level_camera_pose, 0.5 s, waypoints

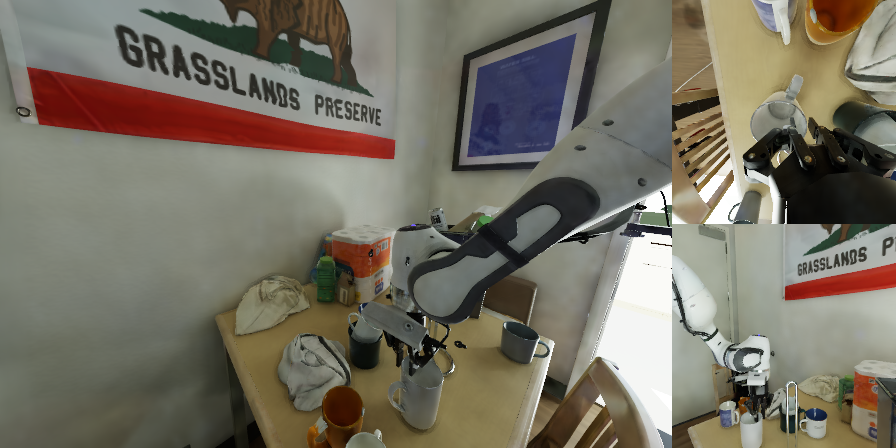R 177 440 432, 3 100 -2, -67 4 74, 30. Camera 544, 0 21 98, 100 -1 0
R544610358503600498433504574030

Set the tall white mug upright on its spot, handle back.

R544610358501600500433501575000
